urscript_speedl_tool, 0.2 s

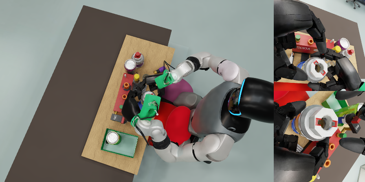R 45 917 203, -21 50 -84, -97 1 25, 63, tips -1 48 135, -4 122 128, -42 41 60. L 32 857 194, 54 69 48, 67 0 -74, 53, tips 0 -52 132, -3 -116 128, -42 -41 59. Camera 1110, 0 97 26, 100 0 0

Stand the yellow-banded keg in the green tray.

speedl(in_tool([0.000, 0.000, 0.000, 0.00, 0.00, 0.00]), a=5) # right
rq_move(203) # right
set_thumb([0.000, 0.000, 0.000]) # right
set_index([0.000, 0.000, 0.000]) # right
set_middle([0.000, 0.000, 0.000]) # right
speedl(in_tool([0.000, 0.003, 0.029, 0.00, -0.04, 0.01]), a=5) # left
rq_move(93) # left
set_thumb([0.000, 0.000, 0.000]) # left
set_index([0.000, 0.000, 0.000]) # left
set_middle([0.000, 0.000, 0.000]) # left
